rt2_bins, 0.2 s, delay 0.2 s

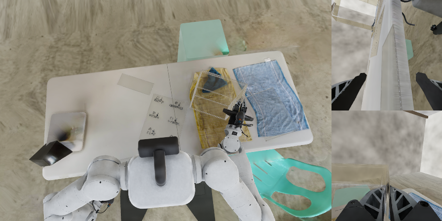R 336 -437 307, 90 -43 4, -43 -90 2, 3. L 26 269 14, 75 -61 -24, -33 -4 -94, 82. Camera -31 -19 1291, 32 -2 -95, -9 -100 -1

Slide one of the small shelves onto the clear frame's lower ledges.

0 128 128 128 128 128 128 255 129 129 129 128 128 128 0
